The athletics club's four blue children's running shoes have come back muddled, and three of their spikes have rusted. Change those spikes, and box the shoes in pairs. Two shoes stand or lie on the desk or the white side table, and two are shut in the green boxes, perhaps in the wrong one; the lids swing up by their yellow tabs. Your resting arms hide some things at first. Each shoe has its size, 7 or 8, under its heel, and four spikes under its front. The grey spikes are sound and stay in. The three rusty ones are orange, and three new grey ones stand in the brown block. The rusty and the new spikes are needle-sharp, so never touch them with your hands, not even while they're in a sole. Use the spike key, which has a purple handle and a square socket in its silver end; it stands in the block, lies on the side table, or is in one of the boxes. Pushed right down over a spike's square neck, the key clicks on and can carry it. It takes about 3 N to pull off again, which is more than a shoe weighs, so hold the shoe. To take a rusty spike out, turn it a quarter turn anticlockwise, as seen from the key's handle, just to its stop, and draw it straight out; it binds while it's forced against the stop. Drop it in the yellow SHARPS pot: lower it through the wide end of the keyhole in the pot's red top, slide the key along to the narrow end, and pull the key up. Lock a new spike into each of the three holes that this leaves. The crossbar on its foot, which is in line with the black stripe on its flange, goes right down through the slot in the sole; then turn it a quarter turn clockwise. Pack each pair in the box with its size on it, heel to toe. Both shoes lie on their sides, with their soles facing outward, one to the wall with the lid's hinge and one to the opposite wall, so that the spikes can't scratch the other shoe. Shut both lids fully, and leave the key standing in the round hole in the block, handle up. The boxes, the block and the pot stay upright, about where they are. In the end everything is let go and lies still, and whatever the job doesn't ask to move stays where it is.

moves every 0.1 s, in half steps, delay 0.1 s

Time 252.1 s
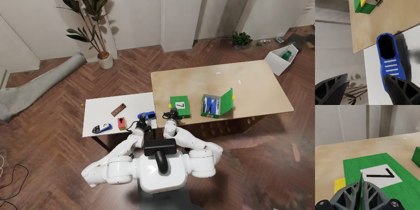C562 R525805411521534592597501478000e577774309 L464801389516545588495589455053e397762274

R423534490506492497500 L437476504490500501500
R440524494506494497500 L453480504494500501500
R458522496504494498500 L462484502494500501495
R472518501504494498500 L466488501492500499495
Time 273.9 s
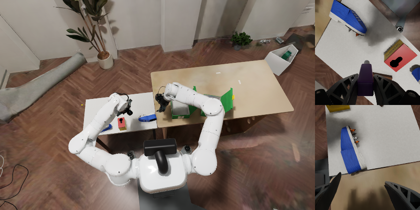C562 R489799401460591496498503600070e568708353 L430780388499597523435517425020e387729308

R460542474498474504506 L476488504
R464536478498478504500 L498498502
R481522488498488502500 Le496472500
R485518492500490500500 Le496466500
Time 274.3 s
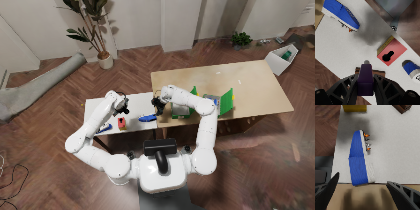C562 R482806397458590489483504598075e561712354 L428780389499598522436516425020e386723308

R483518492500488502500 L492496501
R481520488498488502500
R489516491500490502500
R491512493500492502500 Le498472500
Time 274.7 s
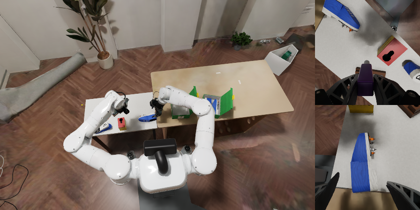C562 R479808395458589485475504597075e558714355 L427779389497598522436515425020e386720307

R490512495500494500500 Le498466500
R490512495500494500500 L494494501
R491512493500492502500e492518501
R492512495500494500500e492518499
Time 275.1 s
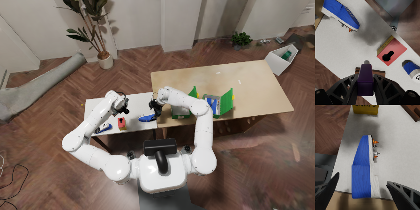C562 R477811394458589483470504595075e556716355 L427779389497597522436515425020e385717307

R492504497
R496500500 Le500482500
Le500484502
hold
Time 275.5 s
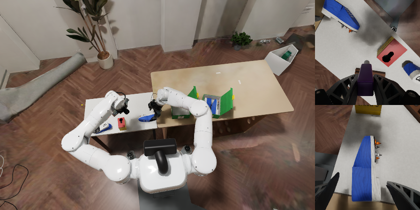C562 R476811393458589482469504595075e555717355 L427779389497598522436515425020e385715307

hold
hold
hold
hold
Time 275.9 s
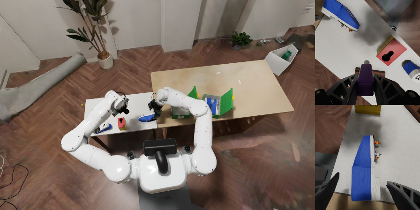C562 R476811393458589482469504595075e555717355 L427779389498598522436515425020e385715307

hold
hold
hold
R490522497502498504490
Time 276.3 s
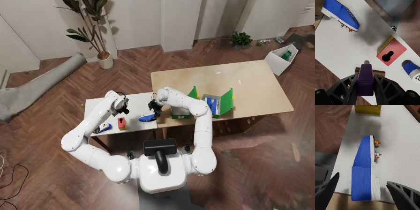C562 R476811393458589482469504595075e555718355 L427779389498598522436515425020e385715307

R481544492503498508490
R477554486501498506492
R479552488
R483538492
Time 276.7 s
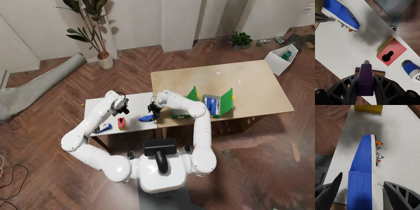C562 R472820392455588483468501595065e553723355 L427779389498598522436515425020e385715307

R489530493
R494514497502500502460
R498506500502500502460
R502502500500500500460
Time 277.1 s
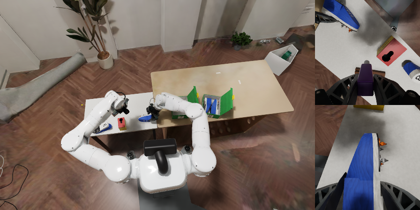C562 R470823391454587484468500595050e551726355 L427779389498598522436515425020e385715307

R502502500500500500460
R502502500500500500460
R502502500500500500460
R502478500
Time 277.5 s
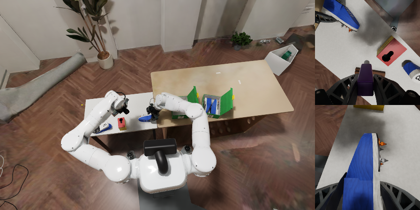C562 R470823391454587484467501595050e551725355 L427779389498598522436515425020e385715307

R500456500
R498438502
R496434504
R496456504
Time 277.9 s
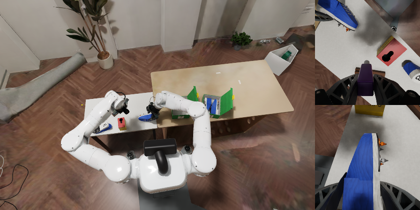C562 R471815391455588483467501595050e554722355 L427779389498598522436515425020e385715307

R496478504e508500499
R496494500e506506499
R496496498
R498496500
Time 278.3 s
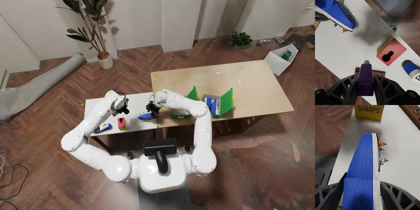C562 R471813391455588484467501595050e555720355 L427779389498598522436515425020e385715307

R498494500
R498496502
R498496502
hold
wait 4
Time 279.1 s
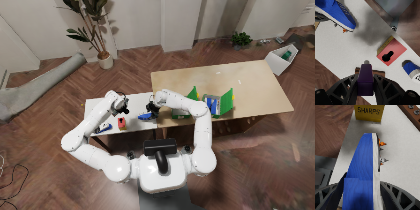C562 R470812391454587484467501595050e556720355 L427779389498598522436515425020e385715308

R493494509509494509490 L501490528499504486490
R484490517521486516490 L501480556499510470490
R491494509515488511490 L494482546500506478490
R489494507515488511490 L494484546500504478490
R487490515523484516490 L503480557499512470490
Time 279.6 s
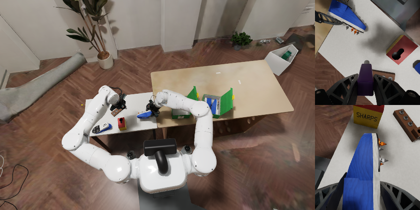C562 R467811394447584490460486591050e558720355 L428775397517596521435526429020e387714310

R493494509515490510490 L494486546500506480490e514488523
R491494507517490510490 L498486546500504478490e517488528
R485490515525484514490 L501478556501510470490
R491494507515490510490 L494482546502504480490
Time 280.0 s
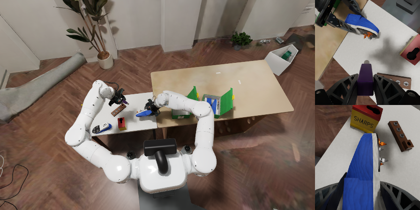C562 R465809397441580496455471584050e560720355 L428772406534592519436537433020e389713314

R493496509517492508490 L496496518
R487492513527486513490 L504502500
R485490515531484515490
R485490515531484515490 Le502484502
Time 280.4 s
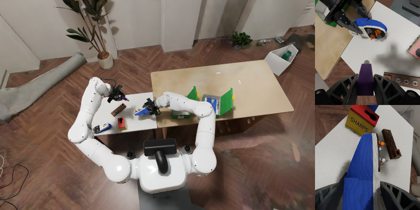C562 R461806401433574505451450572050e562720354 L427771410539590519438541433020e392713318

R483492512531484513490 Le502482502
R485492513531486511490e511518495 L496498502
R483492512531486511490e511520495
R481488514531488513490
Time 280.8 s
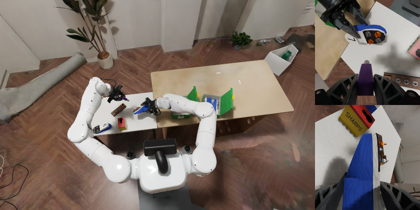C562 R458803405426565514450431552050e563722354 L427770410539590519438541433020e392712318

R481490514531488511490
R483492512533490511490
R483494512533490509490
R481494510533490507490 Le502484502
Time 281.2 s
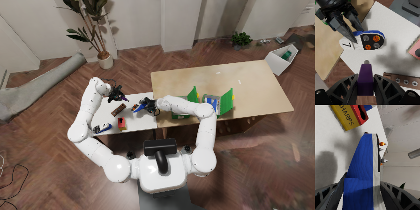C562 R454800409419554524453417529050e564724353 L427771410539590519438541433020e392711318

R481492512535492507490 Le502482502
R483492512535492507490 L496498500
R483494510532494505490
R485496511526496504490
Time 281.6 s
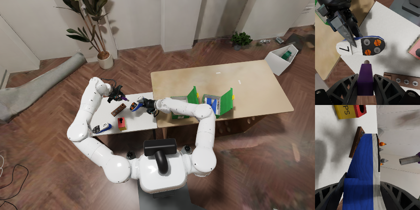C562 R450797413416543532456410505050e562726353 L427770410539590519438541434020e392710318

R487498507522496504490
R494502501512498501490
R494502501512498501490
R492498503516498502490e498516498
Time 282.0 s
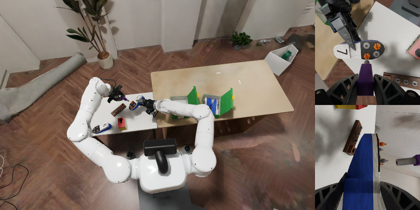C562 R449795414414537536458409493050e561727353 L427771410539590519438541433020e392709318

R489498505518498502490
R489496507518498504490
R494498503512498501490 Le504488502
R496504496 Le504488502
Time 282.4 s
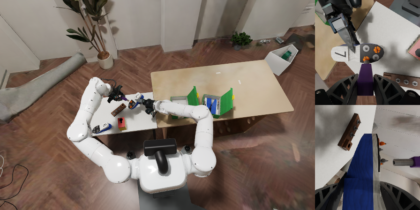C562 R447794416413531539460410483050e560729353 L427771410539590519438541433020e392709318

R498504496
R498502496
R498502496
R498502496
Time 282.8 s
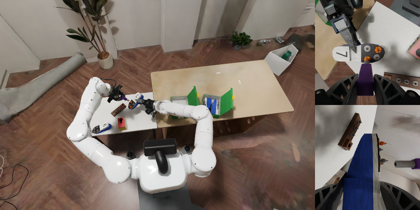C562 R447795416413532539459410482050e559729353 L427770410539590519438541433020e392708318

R498502496
hold
hold
hold
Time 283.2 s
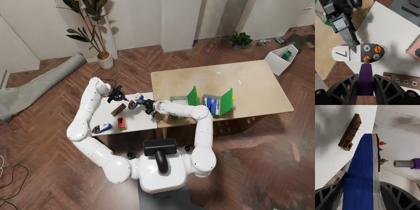C562 R447795416413532539459410482050e559729353 L427771410539590519438541433020e392708318

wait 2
L502506502496494498490
L504512502492490495490
L500516502492488497490
L498520502492488497490
L500518502492488497490
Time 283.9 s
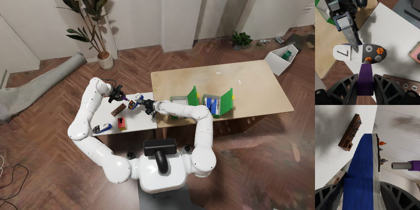C562 R447795415413532538459410482050e559729353 L428772411540590518444540428020e393708319

L500518502492488497490
L500512500494492497490
L498508498
L496506498
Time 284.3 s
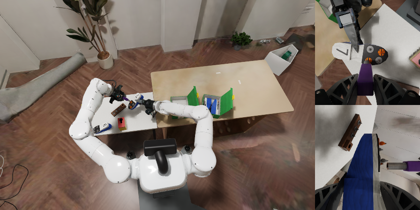C562 R447795415413532538459410482050e559729353 L428774411541589518448539424020e394709320

L496506498
L496504498
L496504498
L498504498
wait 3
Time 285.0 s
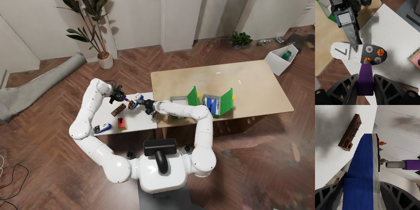C562 R447795415413532538459410482050e559729353 L428775411541590517449538423020e394709320

hold
L500502500
L500506500502502500490
L502508500
L504510500
L506510501
L506510503
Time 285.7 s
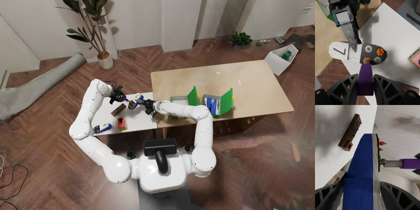C562 R447795415413532538459410482050e559729353 L428777411541590518449539423020e393710320

L506506503
L504502502
hold
hold
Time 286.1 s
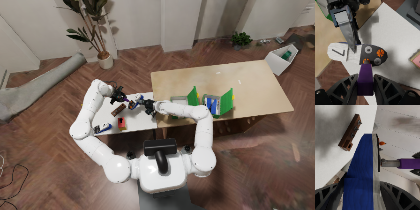C562 R447795415413532538459410482050e559729353 L429777411541590518448539424020e394710320

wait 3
L502504500
L504510502
L506514503
L506514503
L504510500492486495490
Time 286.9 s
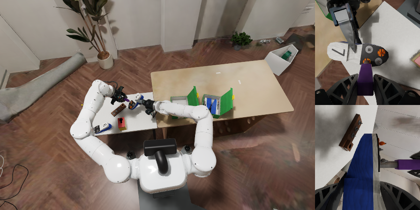C562 R447795415413532539459411482050e559730353 L430779412541590518448539424020e394711321

L500504500487472493490
L500502498485466492490
L500502498485466492490
R498496500 L498502496485466492490
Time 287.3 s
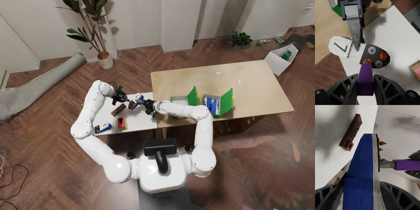C562 R447795416414532539459411482050e559730353 L430780412541589518466534412020e394711321

R498496500 L498502496485466492490
L498502496485466492490
L498502498485466492490
L498502498485466492490
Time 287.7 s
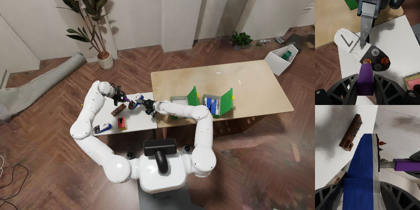C562 R447795416414532539459411482050e559730353 L430780412542589519491524403020e394711320

L498502496485466492490
L498502498485466492490
L498502498485466492490
L500502498487466493490
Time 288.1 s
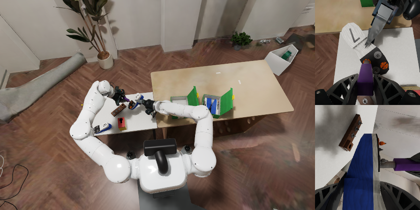C562 R447795415413532538459411482050e559729353 L430780411542589519520511403020e393711320

L500502498487466493490
L500502498485466492490
L500502498485466492490
L500504498485466492490
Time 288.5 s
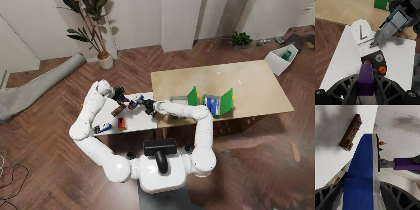C562 R447795416413532539459411482050e559729353 L430780411542589520544499410020e393712319

L500504498486466495490
L500504498486466495490
L500504498485466492490
L498504498485466492490
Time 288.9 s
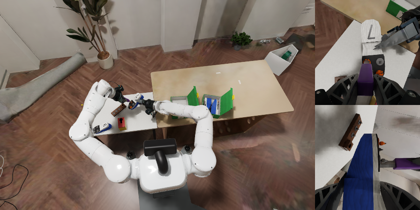C562 R447795416414532539459411482050e559729353 L430780411541589521565487425020e392713319

L498504498485466492490
L494494497492482497490
L490484495
L481464492
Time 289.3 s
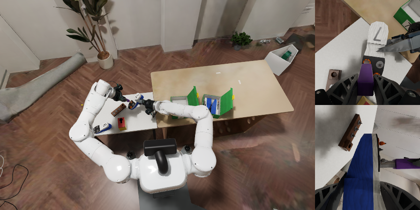C562 R446794415413531538460410482050e559729353 L429779410541589521574480436020e392713318

R504506502 L475448490
R508510503 L482460494
R508510503 L494482499
R506508503 L502496498
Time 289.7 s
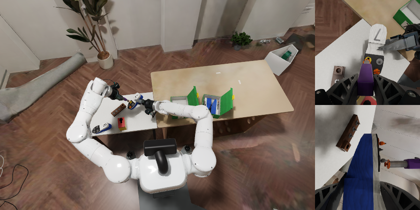C562 R446794415413531538460410482050e559729353 L426773409540589521575481436020e391711317

R504506502 L502496498
R504504502 L502496498
L502496498
hold
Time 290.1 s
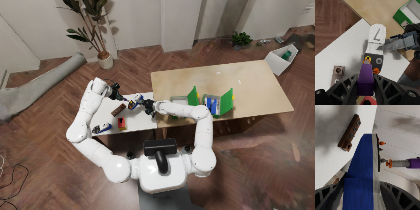C562 R447795415413532538459410482050e559729353 L426773409541589521575481436020e391710316

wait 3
L493500485503510510490
L487500471504522518490
L486502462504528522490
L482506462506528525490
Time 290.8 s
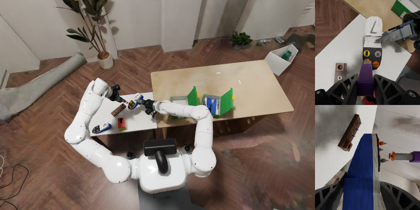C562 R447795415413532538459410482050e559729353 L424773404533593518568490427020e389708314

L484512462504528522490
L484516462502528522490
L484522462502530522490
L486526462500530522490
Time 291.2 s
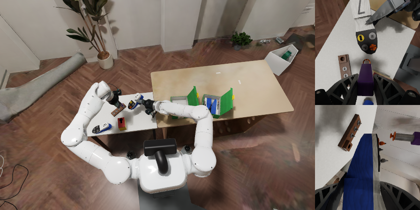C562 R447795415413532538459410482050e559729353 L420776396521597515552502414020e387706310

L484532460498530522490
L486534460498530522490
L486538462498528520490
L489536469496524516490
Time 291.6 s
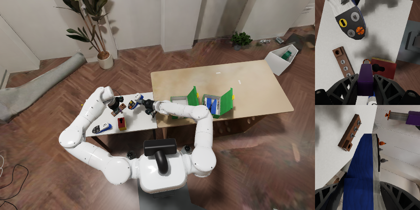C562 R447795415413532538459410482050e559729353 L417783389508599511532508406020e386705308

L490530475497518514490e500492498
L494526483497514510490
L495522489499510506490
L497518494500506504490
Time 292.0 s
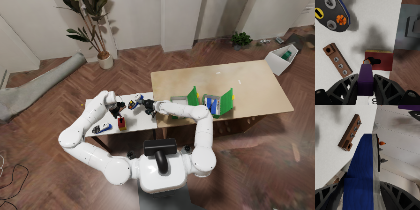C562 R447795415413532538459410482050e559729353 L415788385502600508522508403020e386704307

L499518494498506504490
L499518494498506504490
L498518496
L498518496500504502490
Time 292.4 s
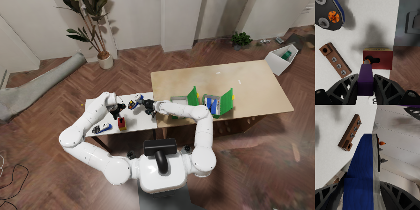C562 R447795415413532538459410482050e559729353 L415791384500600507519507402020e386705308

L499518494500506502490
L498512496
L498506498
hold
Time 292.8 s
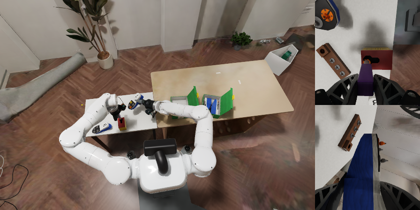C562 R447795415413532538459410482050e559729353 L415793383500600507517507402020e386705308

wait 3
L500514498500498502490
L500524496
L503536494
L504540496
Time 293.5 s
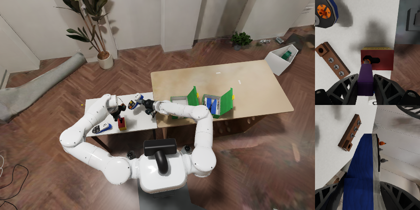C562 R447795415413532538459410482050e559729353 L414796383498600508517508402020e386706308

L505532490
L504522484
L506512478
L507506473
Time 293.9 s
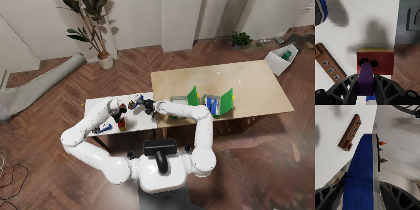C562 R447795415413532538459410482050e559729353 L415801381499600507517507402020e386708307

L506492478
L503482486
L500472496
L500468500
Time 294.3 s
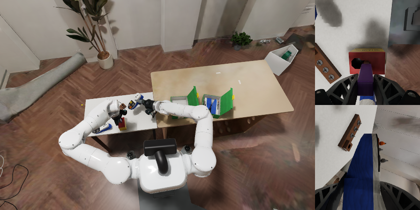C562 R447795415413532538459410482050e559729353 L416800377499600507517507402020e384708305

L500454502
L502442504
L501458506
L501482506
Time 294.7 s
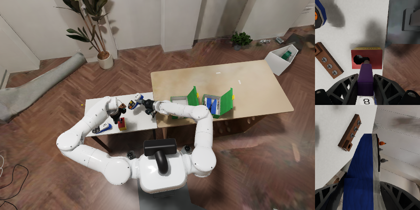C562 R447795415413532538459410482050e559729353 L416791377499600507517507402020e384705304

hold
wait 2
L487494527498486498490
L473492552498472498490
L475494546500476500490
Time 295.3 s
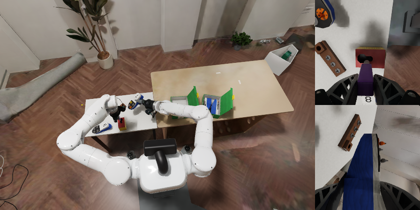C562 R447795415413532538459410482050e559729353 L413790382499600506527506404020e385705306

L478504544498476498490
L473510556496470496490
L475508546498476498490
L478514544498478500490
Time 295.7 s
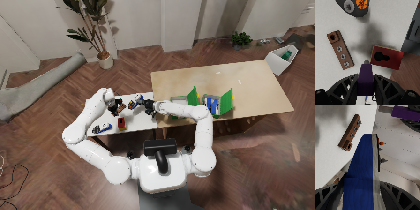C562 R447795415413532538459410482050e559729353 L408790391500600505543504410020e390706314

L475522554498472498490
L478520544498476498490
L478526540498478500490
L480530542498476498490
